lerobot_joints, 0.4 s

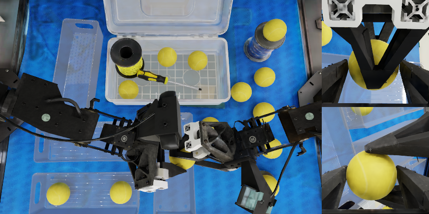R joints 18 -5 34 0 11 -66, -133 -37 182, -22 73 -64, 22 68 70, 52. L joints -15 5 21 0 14 -26, -131 -30 182, -19 -74 -65, -95 -3 32, 53. Camera -137 10 678, 20 0 -98, 1 -100 0
{"right_j1.pos": 18.0, "right_j2.pos": -5.5, "right_j3.pos": 34.4, "right_j4.pos": 0.2, "right_j5.pos": 10.9, "right_j6.pos": -65.7, "right_grip.pos": 84, "left_j1.pos": -14.6, "left_j2.pos": 4.8, "left_j3.pos": 21.0, "left_j4.pos": 0.4, "left_j5.pos": 14.4, "left_j6.pos": -25.6, "left_grip.pos": 85}

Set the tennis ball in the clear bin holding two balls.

{"right_j1.pos": 18.0, "right_j2.pos": -6.0, "right_j3.pos": 34.6, "right_j4.pos": 0.1, "right_j5.pos": 11.4, "right_j6.pos": -65.6, "right_grip.pos": 100, "left_j1.pos": -14.9, "left_j2.pos": 4.3, "left_j3.pos": 21.6, "left_j4.pos": 0.1, "left_j5.pos": 14.5, "left_j6.pos": -25.2, "left_grip.pos": 75}
